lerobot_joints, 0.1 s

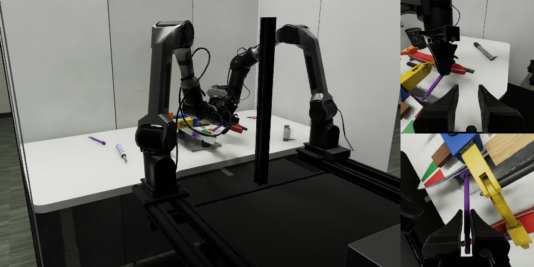R joints 20 110 -70 26 61 -51, 293 -109 102, -17 38 -91, 80 -48 -35, 9. L joints -54 105 -31 12 -47 -2, 208 -65 122, 37 -84 -39, -92 -40 0, 27. Camera -816 626 453, 84 -46 -29, -49 -87 -1
{"right_j1.pos": 19.9, "right_j2.pos": 109.7, "right_j3.pos": -70.1, "right_j4.pos": 26.4, "right_j5.pos": 60.6, "right_j6.pos": -51.3, "right_grip.pos": 9, "left_j1.pos": -54.2, "left_j2.pos": 105.3, "left_j3.pos": -31.5, "left_j4.pos": 11.9, "left_j5.pos": -47.1, "left_j6.pos": -2.2, "left_grip.pos": 27}

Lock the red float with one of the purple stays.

{"right_j1.pos": 19.9, "right_j2.pos": 110.3, "right_j3.pos": -70.7, "right_j4.pos": 27.0, "right_j5.pos": 61.0, "right_j6.pos": -51.6, "right_grip.pos": 5, "left_j1.pos": -54.2, "left_j2.pos": 105.3, "left_j3.pos": -31.5, "left_j4.pos": 11.9, "left_j5.pos": -47.1, "left_j6.pos": -2.2, "left_grip.pos": 28}
